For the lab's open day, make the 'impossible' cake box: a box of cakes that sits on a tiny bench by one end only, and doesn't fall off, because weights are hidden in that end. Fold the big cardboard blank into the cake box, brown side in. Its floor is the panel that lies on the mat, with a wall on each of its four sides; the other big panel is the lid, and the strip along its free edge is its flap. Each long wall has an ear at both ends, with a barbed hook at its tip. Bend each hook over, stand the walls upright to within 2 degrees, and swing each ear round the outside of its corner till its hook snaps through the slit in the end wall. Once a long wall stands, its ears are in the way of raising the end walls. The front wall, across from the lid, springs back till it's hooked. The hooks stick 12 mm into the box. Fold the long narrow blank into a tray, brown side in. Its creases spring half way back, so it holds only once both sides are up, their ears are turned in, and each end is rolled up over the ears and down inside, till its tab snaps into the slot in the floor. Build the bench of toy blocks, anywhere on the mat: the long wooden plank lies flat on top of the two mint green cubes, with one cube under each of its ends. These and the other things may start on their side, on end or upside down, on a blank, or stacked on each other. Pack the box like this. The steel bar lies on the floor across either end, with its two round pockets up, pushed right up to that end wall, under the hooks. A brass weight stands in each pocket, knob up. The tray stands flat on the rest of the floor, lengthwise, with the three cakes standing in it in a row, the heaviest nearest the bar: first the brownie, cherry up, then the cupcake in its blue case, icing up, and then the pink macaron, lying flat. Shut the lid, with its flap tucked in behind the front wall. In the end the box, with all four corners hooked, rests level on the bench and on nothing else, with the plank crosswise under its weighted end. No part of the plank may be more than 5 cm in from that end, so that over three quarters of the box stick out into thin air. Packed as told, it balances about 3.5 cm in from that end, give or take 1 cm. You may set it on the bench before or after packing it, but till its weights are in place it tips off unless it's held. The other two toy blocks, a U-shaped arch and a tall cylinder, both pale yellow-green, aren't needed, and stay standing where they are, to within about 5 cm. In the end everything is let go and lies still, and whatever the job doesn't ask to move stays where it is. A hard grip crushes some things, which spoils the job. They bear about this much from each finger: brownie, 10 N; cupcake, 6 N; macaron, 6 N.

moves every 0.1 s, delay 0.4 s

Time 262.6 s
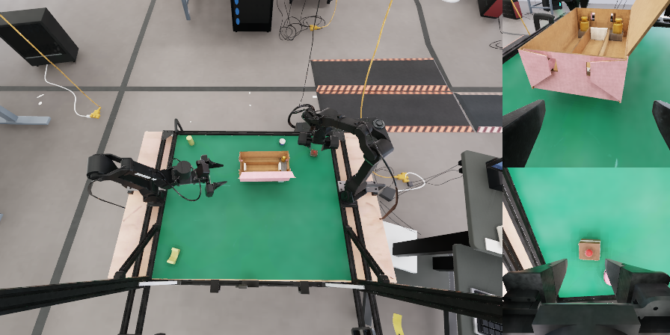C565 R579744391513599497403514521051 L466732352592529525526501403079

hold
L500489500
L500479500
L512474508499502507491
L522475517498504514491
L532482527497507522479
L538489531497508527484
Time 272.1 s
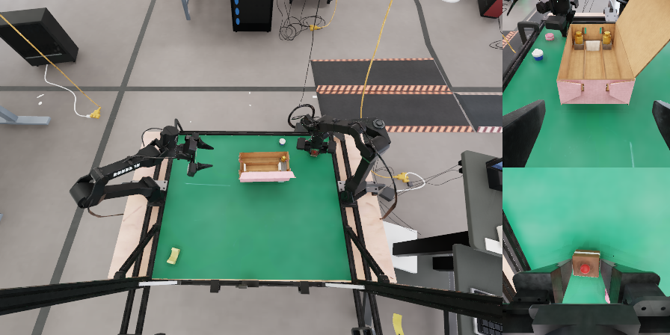C565 R579755391513599497403513522036 L454711363592538503503501400079

R500500500500500500508
hold
hold
hold
hold
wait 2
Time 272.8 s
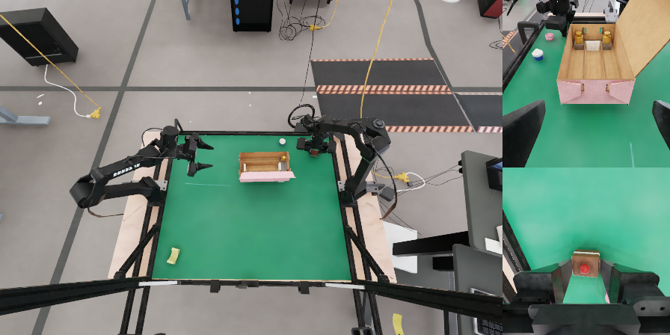C565 R579755391513599497403513522035 L454711363592538503503501400079

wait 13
R500487500
R500474499
R492458496501499502500
R483450492502498504500
R466452485504496508500
R453457479506494510500
R446463476507493512500
R446465475507493512500
R444475474504493509500
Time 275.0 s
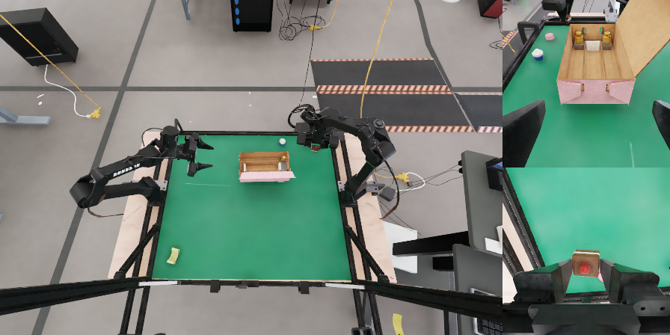C565 R574737389510599500402510520036 L454711363592538503503501400079

R442483473501493506500
R440496472498493503500
R439503472496492501500
R451509477496493500500
R463511483497495500500
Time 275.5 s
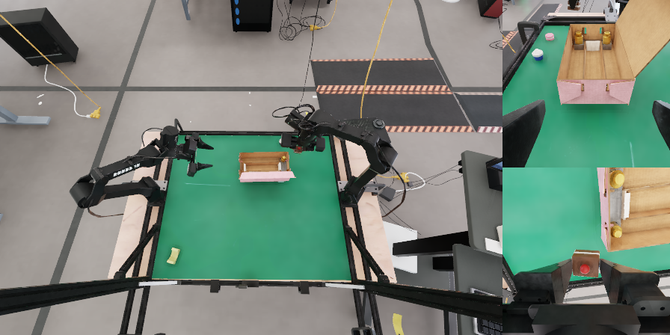C565 R544721375491599509401491507036 L454711363592538503503501400079

R479513490498498498500
R489514495498499496500
R496516498498500495500
R498519499498500495500
R500519500498500496500
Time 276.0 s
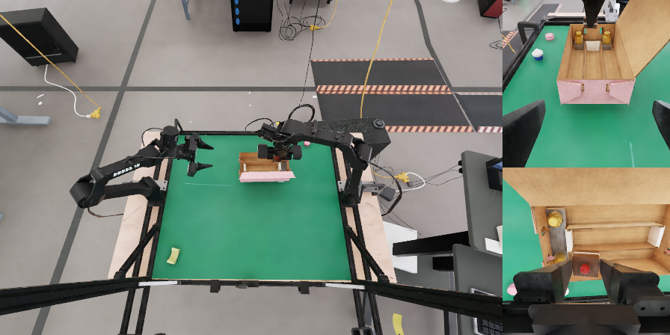C565 R522725365491600503400491497036 L454711363592538503503501400079

R500520499498500496500
R500512499
R500504500
R500500500
hold
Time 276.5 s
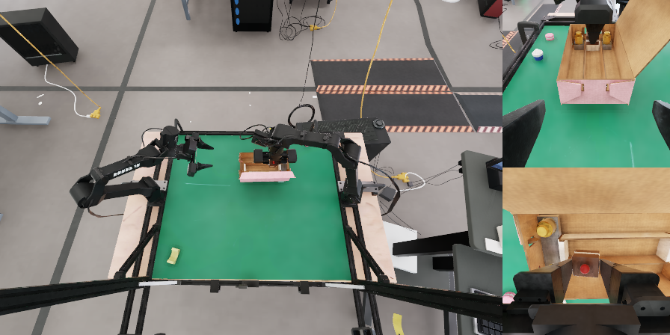C565 R522733365498600500400498497036 L454711363592538503503501400079

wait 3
R499506499
R499511500
R499514500
R499514499
R500513499
R500512500
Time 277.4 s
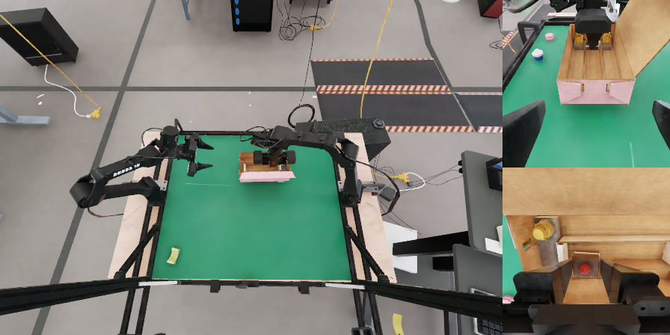C565 R522737365500600500400500497036 L454711363592538503503501400079

R500507500
R500502500
R501501500500500500514
R501501500500500500507
hold
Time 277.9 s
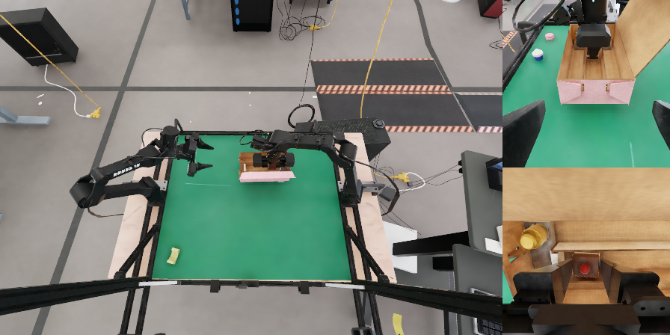C565 R521742365500600500400500497034 L454711363592538503503501400079

hold
hold
hold
hold
hold
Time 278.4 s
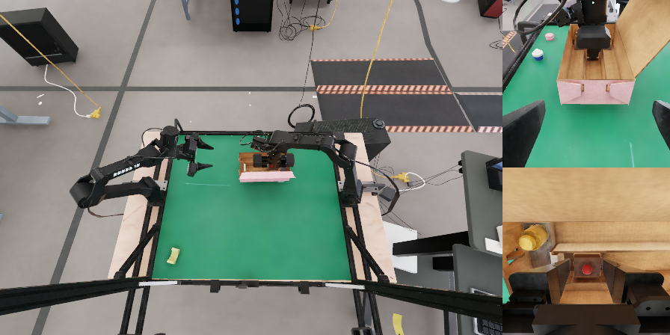C565 R522742365500600500400500497042 L454711363592538503503501400079

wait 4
R500488499
R500476500
R500459501503500506500
R500449501505500511500
R504459516504503509500
R511476531501506504500
R519499547498510497504
R521511555497512493500
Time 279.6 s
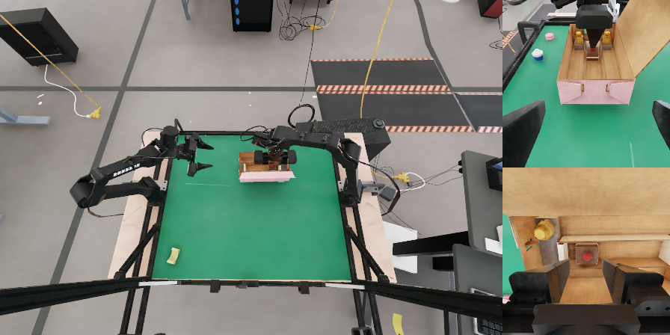C565 R521731365495600502400495497042 L454711363592538503503501400079

R522522557497512493505
R521525556498512496500
R519528553499511497505
R519529551498510498500
R512526534499506499500
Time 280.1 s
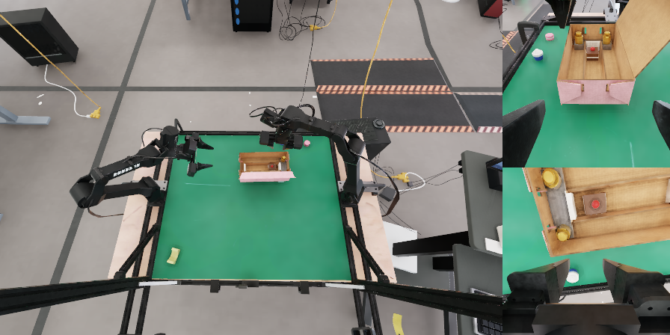C565 R530727387496600502401496515045 L454711363592538503503501400079

R506523518500504499500
R500513504
R500505501
R500499501
hold
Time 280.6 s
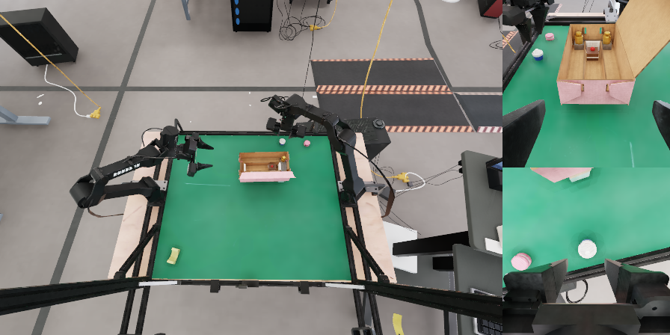C565 R537740407499600500404499528050 L454711363592538503503501400079

hold
hold
hold
R500508501
R500515501
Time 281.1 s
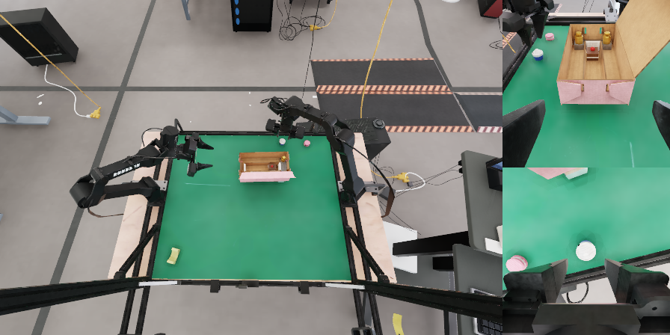C565 R537742407500600500404500529050 L454711363592538503503501400079

R499520501
R499520501
R500519501
R500518500
R500511500500499501495
R499503500500499501495
R499500500500500500495
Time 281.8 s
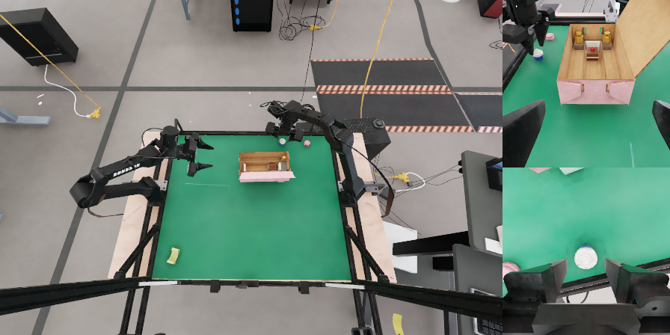C565 R537750408500600500404500529050 L454711363592538503503501400079

R499499501500500500495
R500500500500500500495
R500500500500500500495
hold
hold
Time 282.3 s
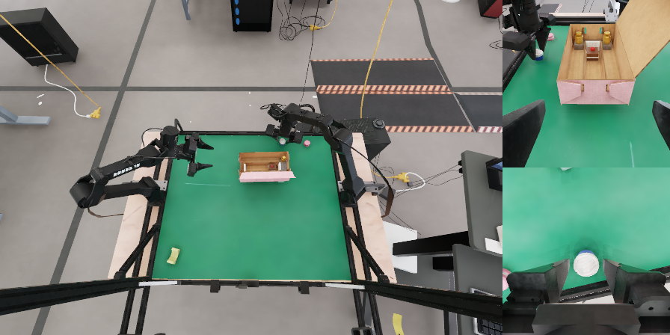C565 R538753408500600500404500528044 L454711363592538503503501400079

hold
hold
hold
hold
hold
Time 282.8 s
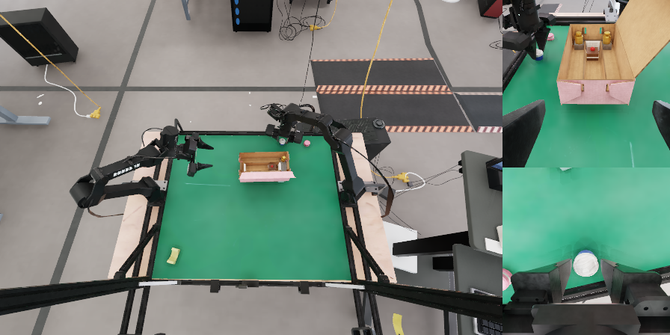C565 R537753408500600500404500528039 L454711363592538503503501400079

hold
hold
hold
R500500500500500500495
R500500500500500500495
R500500500500500500495
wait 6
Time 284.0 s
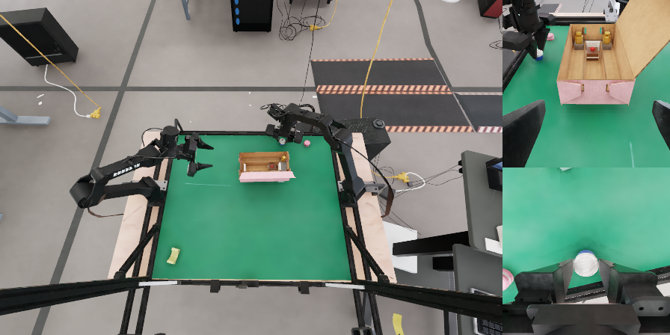C565 R537753408500600500404500528033 L454711363592538503503501400079

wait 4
R500500500500500500495
R500500500500500500495
R500500500500500500495
R500500500500500500495
R500500500500500500495
R500500500500500500509
hold
hold
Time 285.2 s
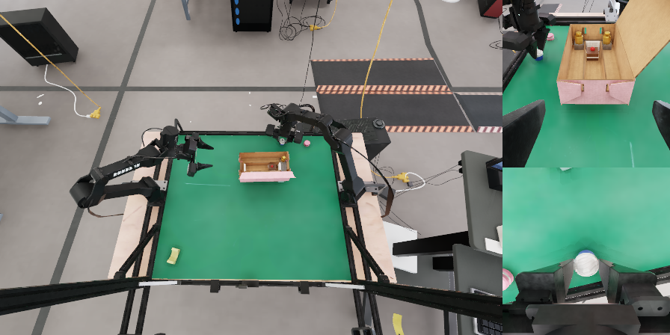C565 R537753408500600500404500528032 L454711363592538503503501400079

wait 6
R500489499
R500477499
R497461495501499501500
R494452490501498502500
R485451476504495506500
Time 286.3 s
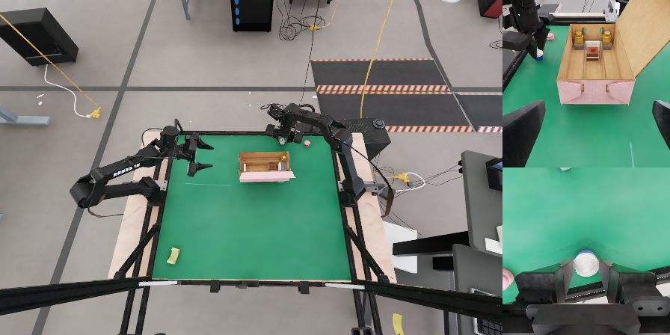C565 R537753408500600500404499528032 L454711363592538503503501400079

R479456465506493509500
R473462458507491510500
R472464458508492510500
R471475455504491506500
R470485453501490502500
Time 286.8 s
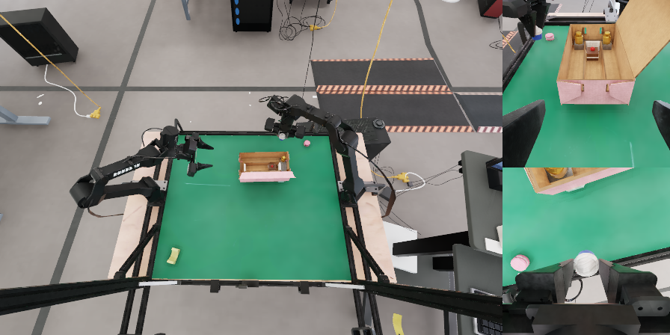C565 R532730399492600505403491522032 L454711363592538503503501400079

R470497452498490497500
R470506451497490495500
R478512464497492495500
R486513477497495496500
R493514490498498495500
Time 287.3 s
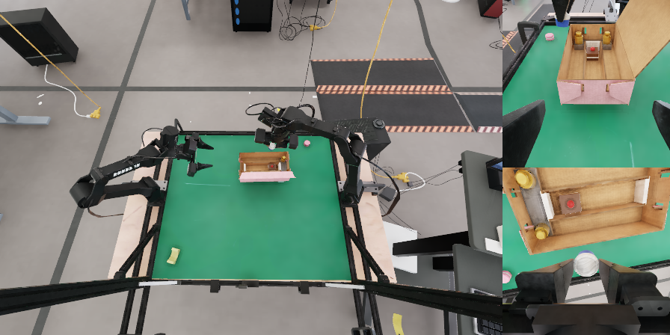C565 R516719376483598508402482505032 L454711363592538503503501400079

R496515494498499494500
R499517498498500494500
R500518500498501495500
R500518500499500495500
R500518500499500495500
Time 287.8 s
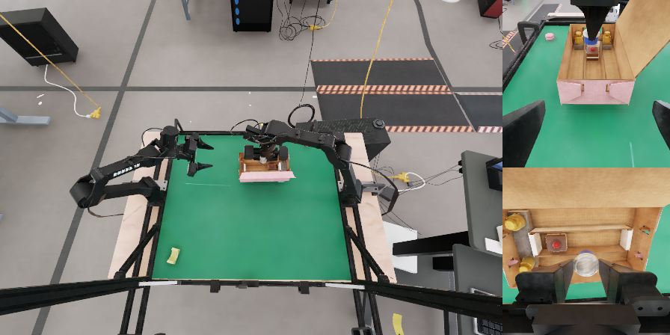C565 R509725365491600502400491497032 L454711363592538503503501400079

R500511500499500497500
R500504501
hold
hold
hold
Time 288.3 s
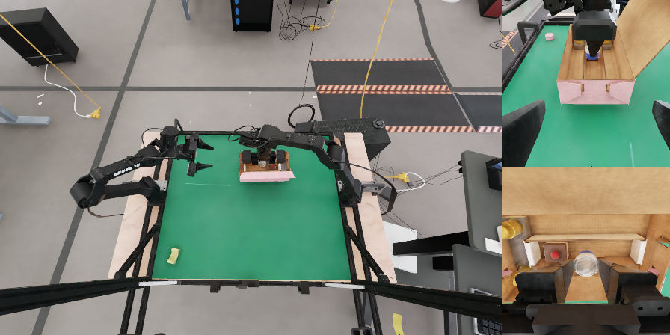C565 R509734364499600500400499497032 L454711363592538503503501400079

hold
R500506500
R500511499
R500514499
R499513499
R499512499
R499511500
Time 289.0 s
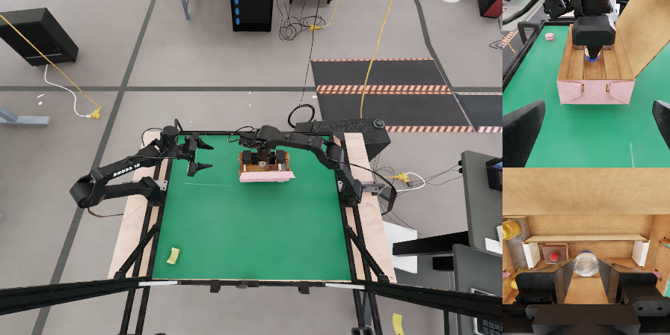C565 R510735365500600500400500497032 L454711363592538503503501400079

R500506499
hold
R500500500500500500514
R500500500500500500508
hold
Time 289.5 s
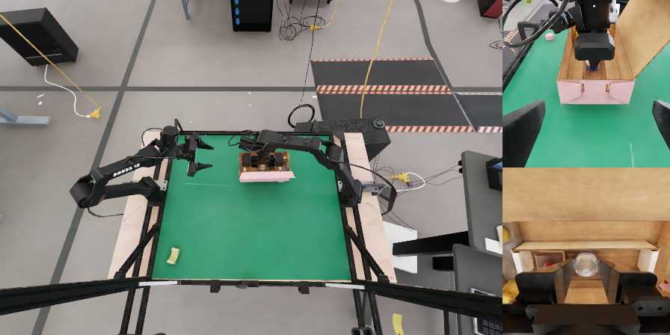C565 R509741364499600500400499497032 L454711363592538503503501400079

hold
hold
hold
hold
hold
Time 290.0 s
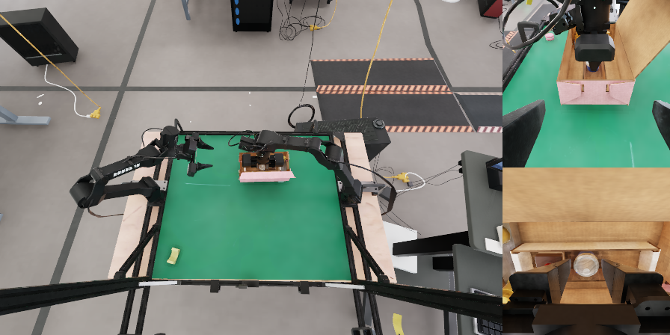C565 R509741364500600500400499497041 L454711363592538503503501400079

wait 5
R500488500
R501477500
R503462502501501504500
R505453504503501507500
R524464518503509508500
R542479529503517507500
R552491537502522507500
R552492537503521507500
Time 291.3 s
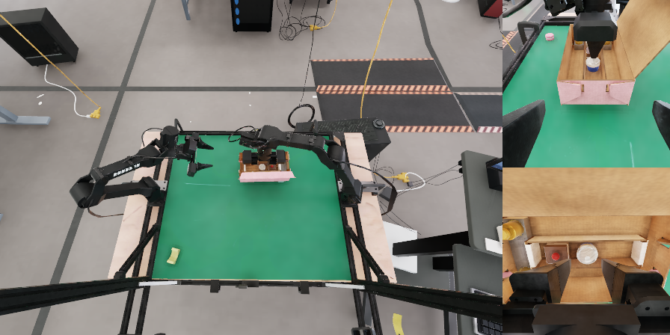C565 R510730365497600501400497498041 L454711363592538503503501400079

R552498536502520506504
R551504536501520505500
R550513535499520502505
R549518534498519500500
R549525533497518499500
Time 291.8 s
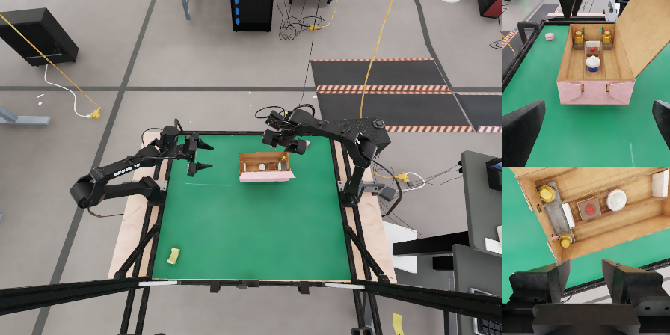C565 R532721380486599509405484527041 L454711363592538503503501400079

R548530533497518499500
R546531532497518499500
R543531529497517499500
R526529518498510500500
R510527507499503500500
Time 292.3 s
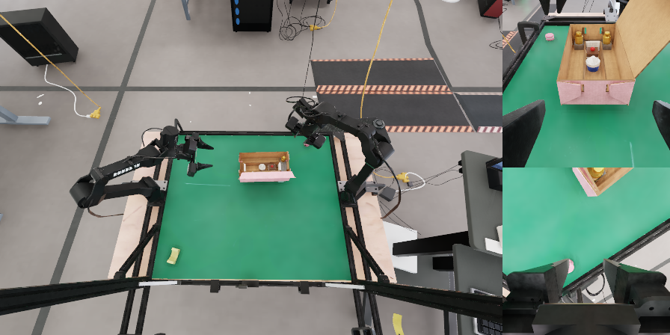C565 R557729397487599511420483558046 L454711363592538503503501400079

R501516501
R501505501
hold
hold
hold
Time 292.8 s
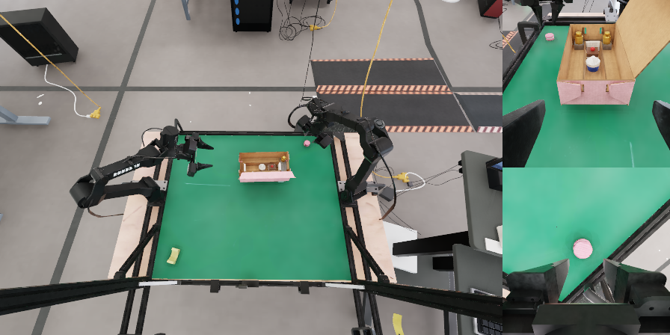C565 R571744406490599509432486572046 L454711363592538503503501400079

hold
R500508500
R500516500
R500521500
R500520500
R500518500
R500517500
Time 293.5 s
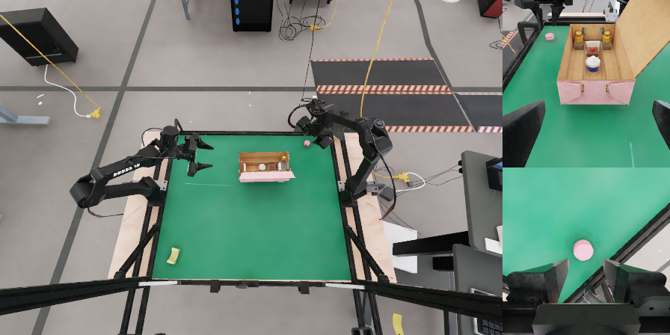C565 R571747406490599510432486572046 L454711363592538503503501400079

R500510500501500500495
R500504500501500500495
R500500500500501500495
R500500500500500500495
hold
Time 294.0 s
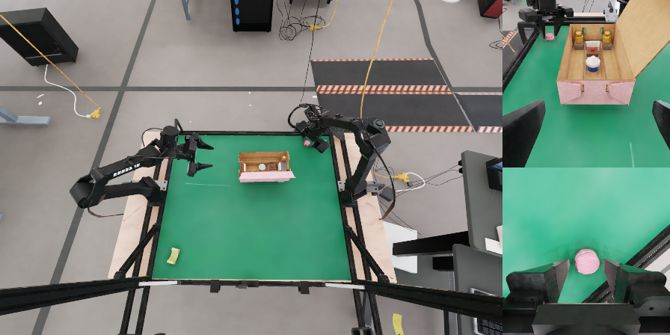C565 R571755406490599510432486572046 L454711363592538503503501400079

hold
hold
hold
hold
hold
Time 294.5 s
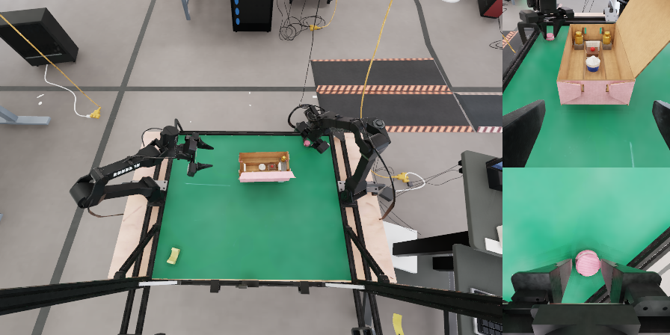C565 R571755406490599510432486572038 L454711363592538503503501400079

hold
hold
hold
hold
R500500500500500500495
R500500500500500500495
R500500500500500500495
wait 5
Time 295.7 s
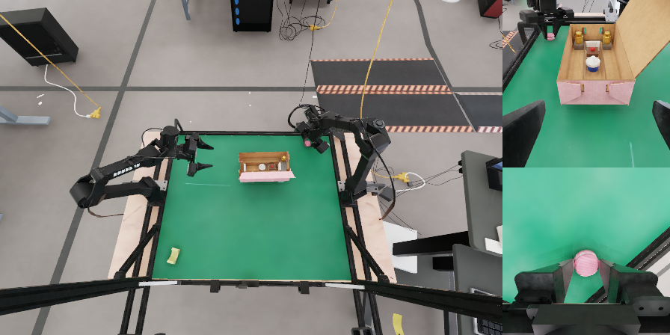C565 R571755406490599510432486572033 L454711363592538503503501400079

hold
hold
hold
hold
R500500500500500500495
R500500500500500500495
R500500500500500500495
R500500500500500500509
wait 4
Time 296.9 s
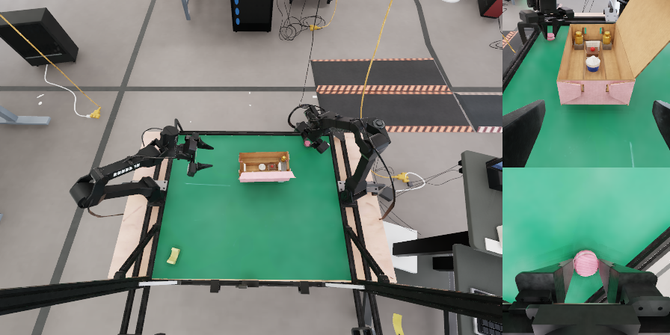C565 R571755406490599510432486572033 L454711363592538503503501400079

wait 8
R500487500
R500474500
R486463498500497500500
R473460494500493500500
R453464492501487501500
R442471489500484500500
R437475486500483500500
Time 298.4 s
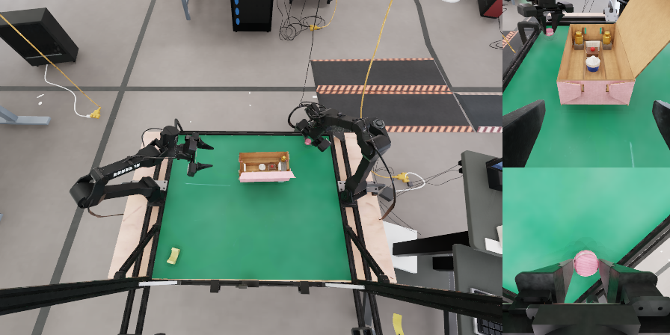C565 R570747406490599509431486571033 L454711363592538503503501400079

R438476485500483500500
R441477479500483500500
R443478475500483500500
R447480469501483502500
R448483463502482503500
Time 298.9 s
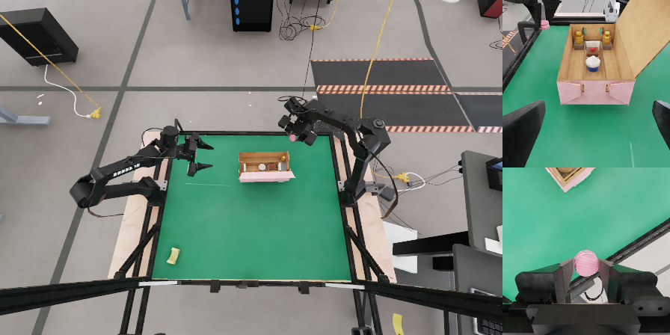C565 R542732400487599507415486550033 L454711363592538503503501400079

R452484456502482503500
R454485452502481503500
R458488453502482503500
R461490456501483503500
R474499469501489502500
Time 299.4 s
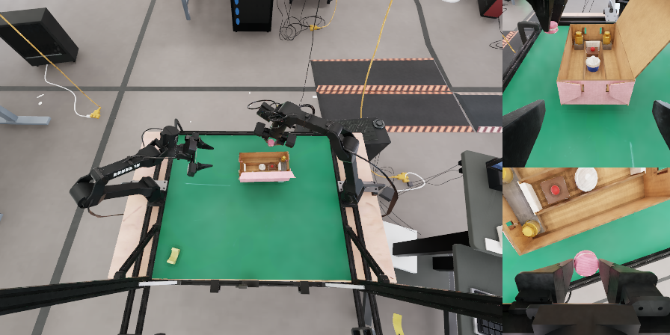C565 R517723386483598505405483525033 L454711363592538503503501400079

R485506482501493501500
R492511492500497499500
R495512495499499498500
R498515497499500497500
R499517499499500497500
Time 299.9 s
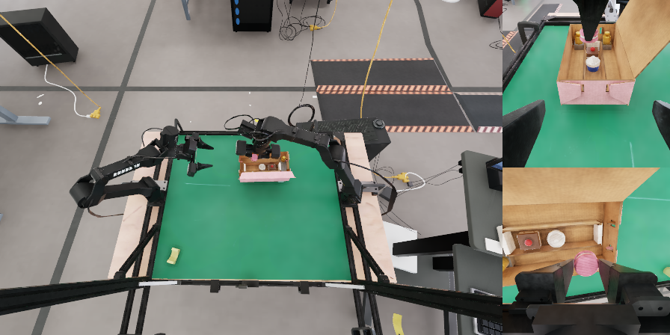C565 R498720366478598502402478498033 L454711363592538503503501400079

R499520500499500497500
R500520500
R500519500499500498500
R499519500499500497500
R500511500
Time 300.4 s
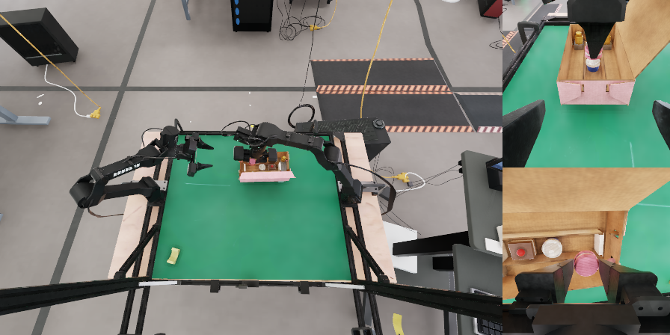C565 R497727364482598500402482497033 L454711363592538503503501400079

R500504500
hold
hold
R499504500
R499510500
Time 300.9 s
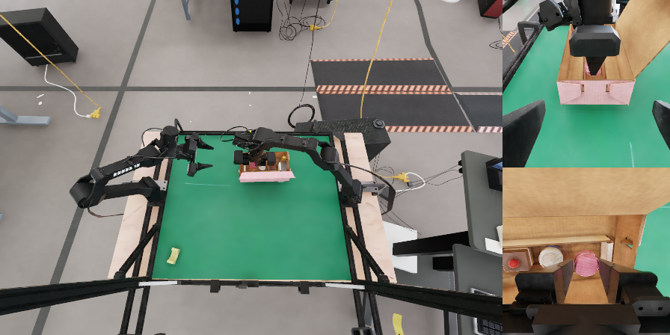C565 R497736364486599499401486497033 L454711363592538503503501400079

R499514501
R499515500
R499513500
R499511500
R500506501
R500503501
